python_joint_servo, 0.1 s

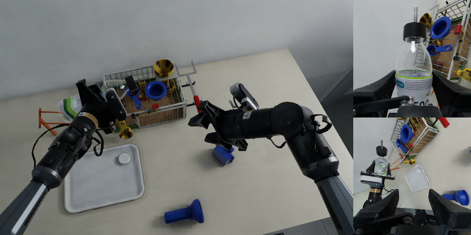R joints 4 79 -72 40 65 31, 313 -156 307, 38 59 -71, -44 -56 -70, 62. L joints -25 108 -80 42 11 21, 503 79 249, 84 -27 -47, -53 -22 -82, 69. Camera 68 -40 864, 46 -10 -88, -21 -98 0
right.servo_j([0.062, 1.379, -1.256, 0.696, 1.140, 0.538])
right.gripper.move(0.062)
left.servo_j([-0.444, 1.880, -1.403, 0.729, 0.191, 0.372])
left.gripper.move(0.069)

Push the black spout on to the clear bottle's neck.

left.servo_j([-0.407, 1.904, -1.470, 0.610, 0.331, 0.552])
left.gripper.move(0.054)
